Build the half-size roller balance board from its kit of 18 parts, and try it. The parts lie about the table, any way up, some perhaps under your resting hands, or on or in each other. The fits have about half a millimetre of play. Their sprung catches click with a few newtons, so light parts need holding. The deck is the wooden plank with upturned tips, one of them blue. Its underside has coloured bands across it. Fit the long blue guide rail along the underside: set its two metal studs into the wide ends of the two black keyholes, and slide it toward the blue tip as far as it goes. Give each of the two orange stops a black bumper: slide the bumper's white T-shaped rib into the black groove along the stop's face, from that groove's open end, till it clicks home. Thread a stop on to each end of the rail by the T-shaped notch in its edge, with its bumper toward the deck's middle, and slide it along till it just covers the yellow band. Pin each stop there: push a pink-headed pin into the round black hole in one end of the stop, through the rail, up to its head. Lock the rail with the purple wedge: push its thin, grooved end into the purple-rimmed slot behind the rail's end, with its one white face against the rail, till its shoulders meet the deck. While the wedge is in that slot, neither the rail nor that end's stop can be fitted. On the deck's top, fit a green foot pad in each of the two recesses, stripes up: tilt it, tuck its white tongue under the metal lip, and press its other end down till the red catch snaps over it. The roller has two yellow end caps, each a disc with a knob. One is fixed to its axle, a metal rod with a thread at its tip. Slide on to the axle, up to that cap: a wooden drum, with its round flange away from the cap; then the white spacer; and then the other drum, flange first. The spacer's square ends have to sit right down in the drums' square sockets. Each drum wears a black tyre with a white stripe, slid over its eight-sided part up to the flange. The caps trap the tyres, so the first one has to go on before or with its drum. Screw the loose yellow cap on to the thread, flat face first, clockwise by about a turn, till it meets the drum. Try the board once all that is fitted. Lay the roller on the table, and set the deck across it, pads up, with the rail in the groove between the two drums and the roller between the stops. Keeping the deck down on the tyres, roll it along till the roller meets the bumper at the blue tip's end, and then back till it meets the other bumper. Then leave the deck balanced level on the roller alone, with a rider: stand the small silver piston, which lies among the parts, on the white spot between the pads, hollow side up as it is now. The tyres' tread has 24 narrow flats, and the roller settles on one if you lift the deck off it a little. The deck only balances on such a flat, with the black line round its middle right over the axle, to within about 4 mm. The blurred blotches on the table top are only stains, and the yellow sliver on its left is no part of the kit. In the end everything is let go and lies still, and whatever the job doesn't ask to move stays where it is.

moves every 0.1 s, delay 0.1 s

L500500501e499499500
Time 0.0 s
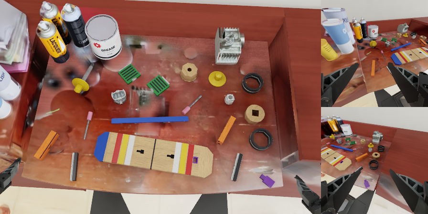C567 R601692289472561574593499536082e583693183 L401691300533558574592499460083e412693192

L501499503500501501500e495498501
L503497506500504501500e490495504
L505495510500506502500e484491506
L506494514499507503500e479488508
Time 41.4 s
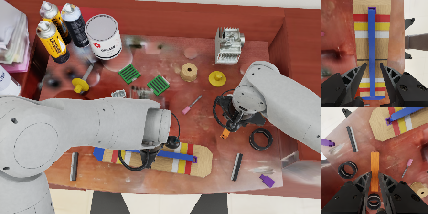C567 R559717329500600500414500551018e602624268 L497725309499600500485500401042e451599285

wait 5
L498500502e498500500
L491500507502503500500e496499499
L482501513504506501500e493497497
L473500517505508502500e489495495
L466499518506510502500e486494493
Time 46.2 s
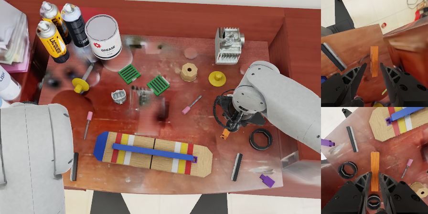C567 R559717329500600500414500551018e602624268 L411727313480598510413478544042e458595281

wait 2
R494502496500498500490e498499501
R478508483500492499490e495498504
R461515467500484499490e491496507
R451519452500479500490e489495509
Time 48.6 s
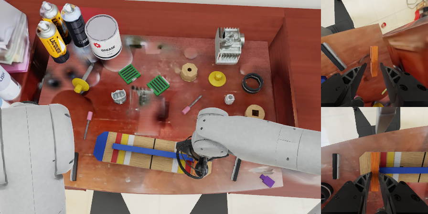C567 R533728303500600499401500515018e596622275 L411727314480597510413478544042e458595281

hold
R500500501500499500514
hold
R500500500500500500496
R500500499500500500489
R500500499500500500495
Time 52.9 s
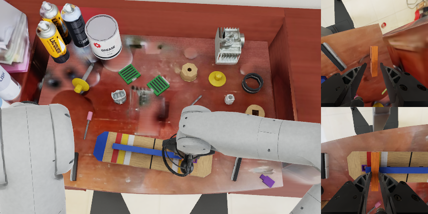C567 R523728305500600500401500515018e587622281 L411727314480597510413478544042e458595281

R498500501
R498500501
R498500500
R498500500
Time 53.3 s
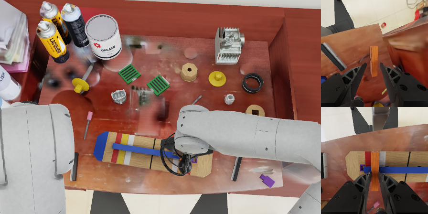C567 R522728305499600500401500515018e587622282 L411727314480597510413478544042e458595281

hold
hold
hold
hold
R501500500500500499512
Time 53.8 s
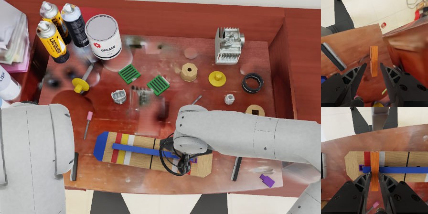C567 R521728305499600500401500515018e586622282 L411727314480597510413478544042e458595281

R501500500500500499512
R500500500500500500506
hold
hold
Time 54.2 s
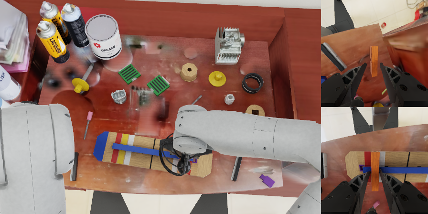C567 R521728305500600500401500515030e586622282 L411727314480597510413478544042e458595281

hold
R500494500500500500510
R500488500500500500510
R500484501501500500506
R500484501
R500486500
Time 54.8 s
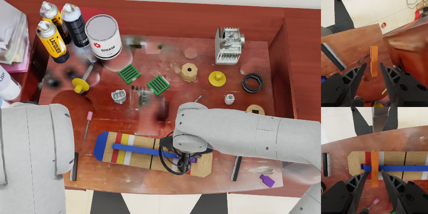C567 R521723305500600500401500515040e587620281 L411727314480597510413478544042e458595281

R501492501
R501497500
hold
hold
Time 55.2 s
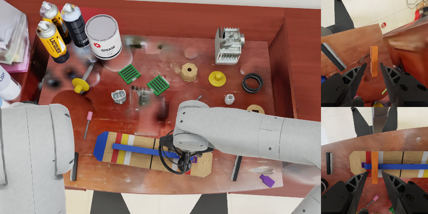C567 R521721305500600500401500515040e587619279 L411727314480597510413478544042e458595281

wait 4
R504500501e502498498
R514501504502500500500e506492492
R528501507505501499500e512485483
R539500506506502499500e517480474
R543500502506502501500e520478467
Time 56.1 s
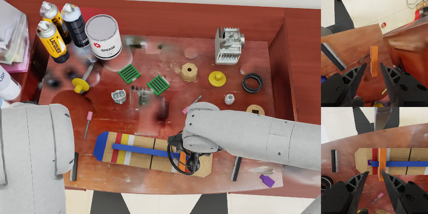C567 R529721307501600504401500516040e591615274 L411727314480597510413478544042e458595281

R543499496506502503500e522479461
R538498488505502505500e523482458
R528498482503502507500e521487458
R517498479502502508500e519493462
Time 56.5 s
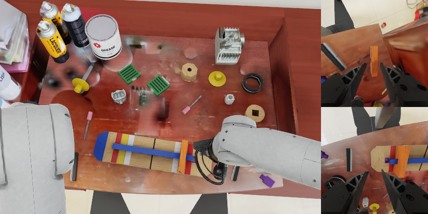C567 R546721303493599513402491518040e599607257 L411727314480597510413478544042e458595281

R508499480501501508500e516497467
R501499483501501508500e512499475
R500499489501501505500e507500484
R500499496e503500494
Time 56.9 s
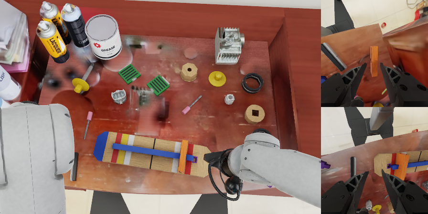C567 R547720296484598515404481519040e604606246 L411727314480597510413478544042e458595281

hold
hold
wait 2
R502501502e500500500
R507505505502500499500e499499500
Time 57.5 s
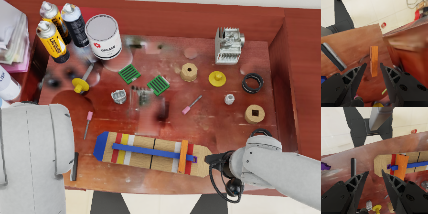C567 R547720296483597515404481519040e605606245 L411727314480597510413478544042e458595281

R515509510505501498500e498497500
R522513513508501498500e496495500
R529514516510501497500e495493499
R534514515511500496500e494492499
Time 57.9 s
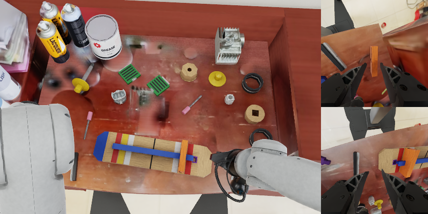C567 R553724301485596525403481517040e604604245 L411727314480597510413478544042e458595281

R536512513512497496500e493491499
R537510509512494496500e493491498
R536508503511492496500e492490498
R533505496511490497500e492490498
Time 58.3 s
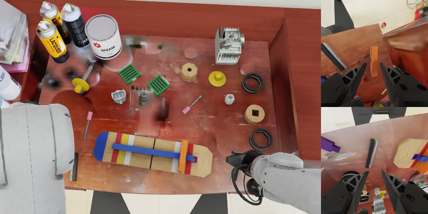C567 R566728306487590542402483506040e601601244 L411727314480597510413478544042e458595281

R529503489509488497500e492490497
R524501480507487498500e492490496
R518499474505485500500e491490496
R514498467503485500500e491490496
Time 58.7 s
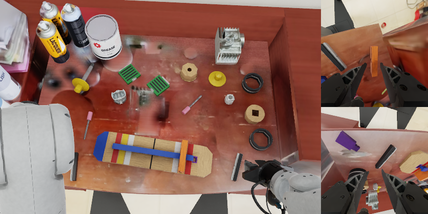C567 R575728299477583550403485480040e598597243 L411727314480597510413478544042e458595281

R511497466501486500500e492491496
R506496465500488502500e493492496
R504496469500490502500e494494497
R504497475499493501500e495495497
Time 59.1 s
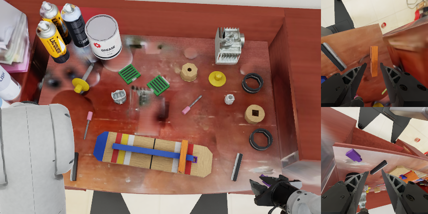C567 R576727286466582547409484463040e595594242 L411727314480597510413478544042e458595281

R504497486499496500500e496496498
R503499495e498498499
R502500500
R502500501
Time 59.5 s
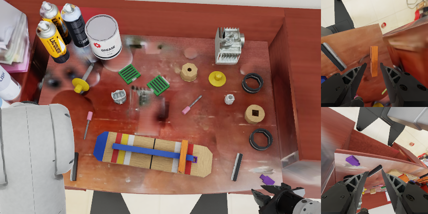C567 R576726281463582544411482458040e595594241 L411727314480597510413478544042e458595281

R502499500
hold
R504499503502499500500e503501497
R511498510506494500500e511507491
R521498515510490501500e521515484
R529500516513487500500e528522478
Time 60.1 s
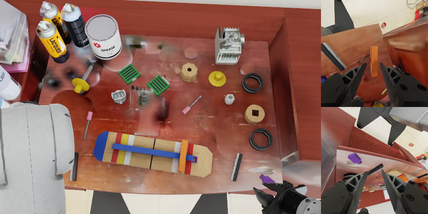C567 R580725284458578547415485449040e599597237 L411727314480597510413478544042e458595281

R534506510514485499500e530528476
R533511503512484499500e529532478
R531516496508485498500e524531481
R524516494506488497500e518526485
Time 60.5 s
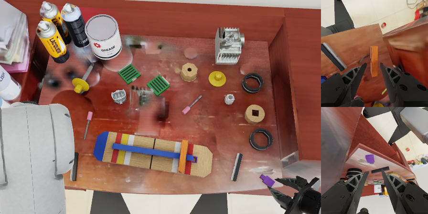C567 R590729285449571548429495430040e608606230 L411727314480597510413478544042e458595281

R516511495503493498500e510516491
R507504498e504506497
R503501500
hold
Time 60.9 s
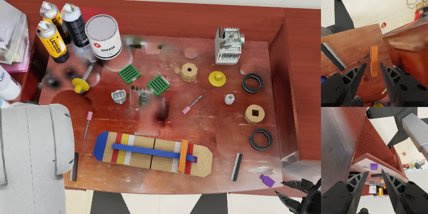C567 R595732283446571546435499424040e612613226 L411727314480597510413478544042e458595281

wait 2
R498504502
R495507505
R493508507
R496506504
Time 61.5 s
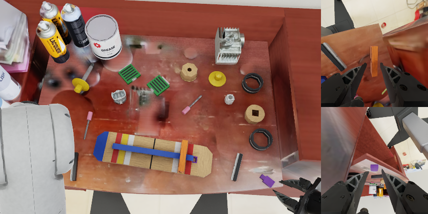C567 R594735284446571546435500424040e613615226 L411727314480597510413478544042e458595281

R496505503
R497506504
R495506504
R496506504
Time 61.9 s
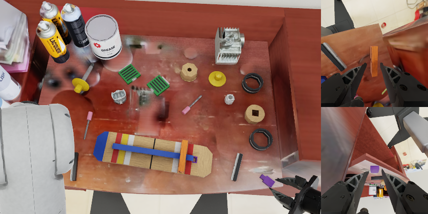C567 R592737286446571546435500424040e614617226 L411727314480597510413478544042e458595281

R497505503
R498504502
R498503502
R499502501500501500460
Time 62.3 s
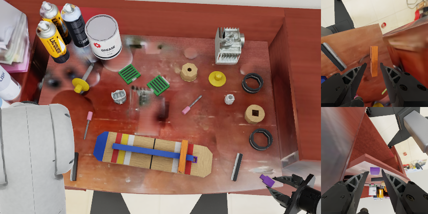C567 R591738287446570546435500424040e615619226 L411727314480597510413478544042e458595281

R500501500500501500460
R500501499500500500476
R499501499500500500478
R499501499500500500478
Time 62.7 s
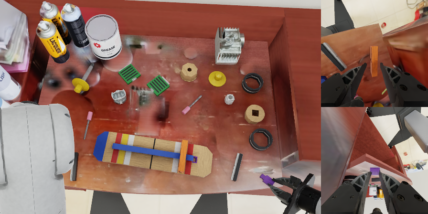C567 R591738288446570546435500424023e615619226 L411727314480597510413478544042e458595281

R500501499500500500478
R500495499
R500489499
R500485500
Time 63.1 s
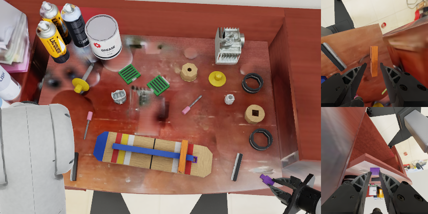C567 R591737287446570546435500424023e615618226 L411727314480597510413478544042e458595281

R500486500
R500492499
R500498500
R499499500
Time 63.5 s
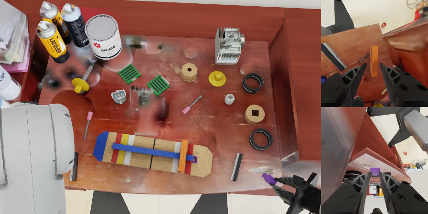C567 R591733287446570546435500424023e613614226 L411727314480597510413478544042e458595281

hold
hold
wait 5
R500500500499501500490e500499500
R500499502498504501490e499497500
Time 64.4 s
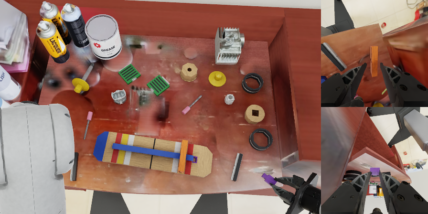C567 R591733287447571546434500425023e613614226 L411727314480597510413478544042e458595281

R500497504496507501490e497495501
R499496504493510502490e496492501
R497495504491512504490e495491501
R494494502489514505490e494489501
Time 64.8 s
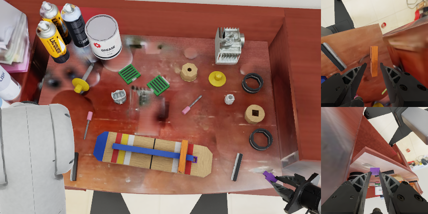C567 R591732289450573547425492434023e611612227 L411727314480597510413478544042e458595281

R491493500487516506490e492487501
R486491498486516508490e491487500
R482490496486516509490e491487500
R479489494485516511490e490486501
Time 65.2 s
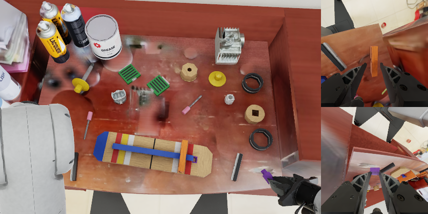C567 R587729289454577545414472458023e608607227 L411727314480597510413478544042e458595281

R475487491484516513490e490486501
R473486491484515513490e490487501
R471485491485513513490e490488500
R472485492487511512490e491489500
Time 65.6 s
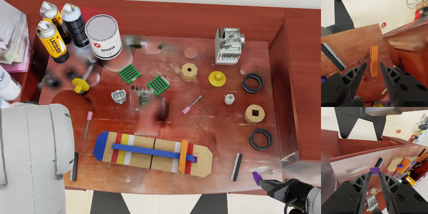C567 R577724286449577539415448489023e604601228 L411727314480597510413478544042e458595281

R474486493489510511490e492491500
R478487495491508510490e493492500
R483489496493506508490e495494500
R490494498496503504490e497496500
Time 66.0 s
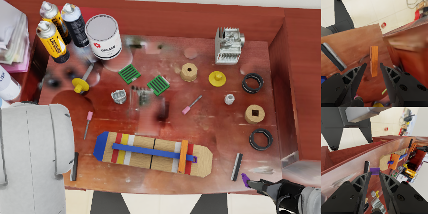C567 R566718283441573535426434511023e601598228 L411727314480597510413478544042e458595281

R496498499e499499500
hold
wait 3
R500500502e500500500
R501501508500503499490e502502501
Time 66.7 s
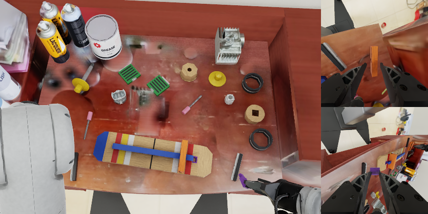C567 R565717283440572534426433512023e601597228 L411727314480597510413478544042e458595281

R502504516501506499490e503504503
R500505522501507500490e506507506
R500507526499509500490e507509508
R501507531498511499490e508510508
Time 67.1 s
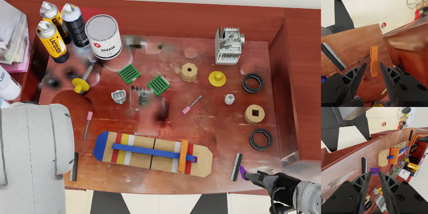C567 R566718291445573540427434519023e602599229 L411727314480597510413478544042e458595281

R500508532497513500490e509512508
R499508532497514501490e510514509
R498509531495515502490e510516509
R496508528493516503490e510517509
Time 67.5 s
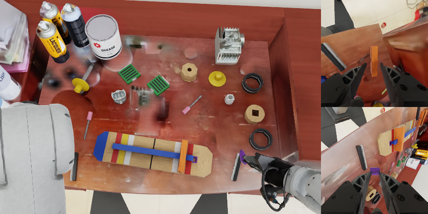C567 R567722304454575547433435537023e606604232 L411727314480597510413478544042e458595281

R493508524491517504490e510517508
R489507519489517506490e510518508
R485505514487515508490e510519507
R482504509486514509490e510519506
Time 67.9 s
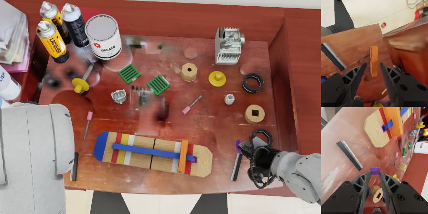C567 R564725313460580545454440565023e611612236 L411727314480597510413478544042e458595281

R479501504485513510490e509519504
R476498499484511511490e508519503
R474494497485510512490e507518502
R474491495485508513490e507516501
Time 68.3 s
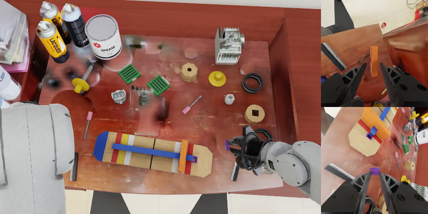C567 R555725314454582535474450582024e614618237 L411727314480597510413478544042e458595281

R474488493486506513490e506515501
R476486493488504511490e505514500
R479486493489503510490e504512500
R483487495491503509490e503510500
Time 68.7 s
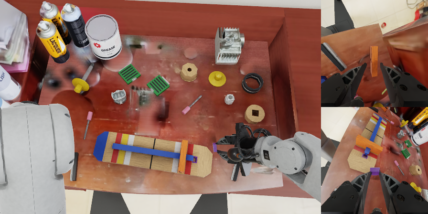C567 R544719310442578524489464592024e616624237 L411727314480597510413478544042e458595281

R489491496494502506490e503507499
R494495498497501504490e502505499
R498498500e501503500
hold
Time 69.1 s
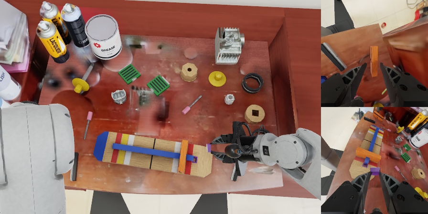C567 R540716309436574520493469595024e617626237 L411727314480597510413478544042e458595281

hold
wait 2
R498502499498501500490e500502502
R494505497495502502490e501508504
R489509495492504504490e503515506
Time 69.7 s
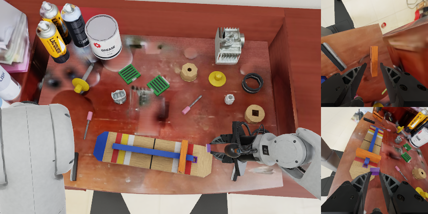C567 R539716309435574519495471596024e617628237 L411727314480597510413478544042e458595281

R487513493489507505490e504520506
R486514490487508505490e504523504
R488513489486508505490e504524502
R492511490487508505490e503521499
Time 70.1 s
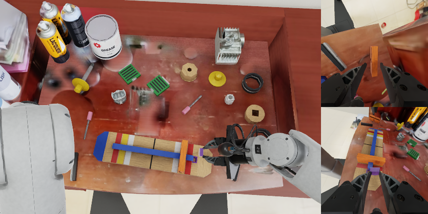C567 R534721306432572514506487599024e618635239 L411727314480597510413478544042e458595281

R496509492489507504490e502516497
R498506495493504502490e502510498
R499503498e501504499
R500501500
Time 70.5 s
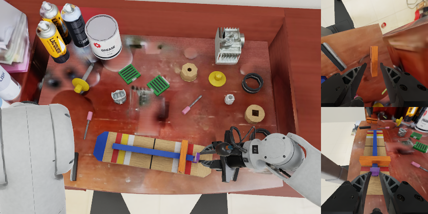C567 R532724303429570510514500599024e619641239 L411727314480597510413478544042e458595281

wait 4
R499501500
R499502500
R499502500500500501490
R498502500
